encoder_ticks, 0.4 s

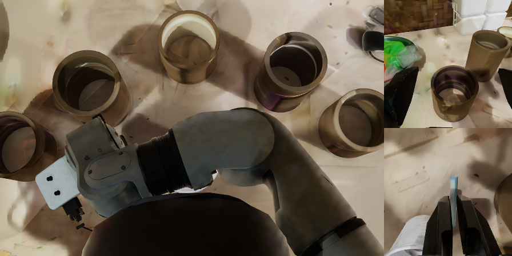R joints -99 11 77 13 14 77 62, 173 114 61, -3 6 -100, 91 43 -1, 5. L joints 11 17 78 -42 -22 49 -82, 157 283 181, 91 -33 -25, -34 -94 2, 82. Camera 112 6 710, 17 -1 -99, -6 -100 0
922,2170,2928,2191,2207,2920,2755,5,2168,2238,2938,1575,1795,2607,1113,82

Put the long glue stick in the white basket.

867,1970,2884,1961,2275,2964,2862,0,2168,2238,2938,1575,1795,2607,1113,82
